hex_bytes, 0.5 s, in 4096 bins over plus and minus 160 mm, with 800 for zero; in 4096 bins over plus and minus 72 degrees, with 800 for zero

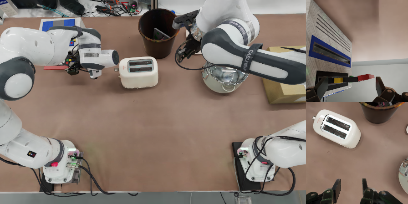R 133 679 457, -20 98 6, 84 14 52, 41. L -491 899 572, -87 45 19, -22 0 -98, 82. Camera 1061, -1 94 35, 100 1 0

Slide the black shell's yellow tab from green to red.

8008008008008008008797F67F07EF7FE80380299C
